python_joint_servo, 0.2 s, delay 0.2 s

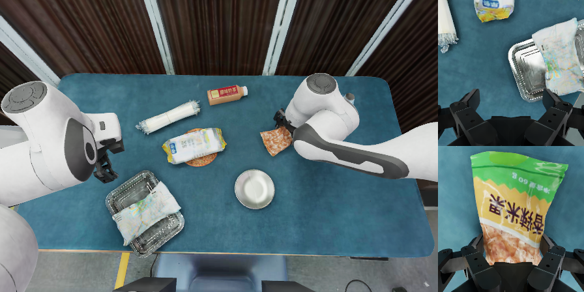R joints 125 -57 -122 -114 -67 131 46, 590 -237 19, 4 1 -100, -77 -64 -4, 73. L joints 52 -17 -46 -150 -18 136 46, 416 307 192, 0 0 -100, -94 -34 0, 85. Camera 207 -3 843, 37 1 -93, 3 -100 -1
right.servo_j([2.182, -0.993, -2.132, -1.991, -1.169, 2.290, 0.810])
right.gripper.move(0.073)
left.servo_j([0.912, -0.300, -0.795, -2.618, -0.312, 2.381, 0.802])
left.gripper.move(0.085)

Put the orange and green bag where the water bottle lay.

right.servo_j([2.182, -1.017, -2.132, -1.978, -1.172, 2.292, 0.793])
right.gripper.move(0.033)
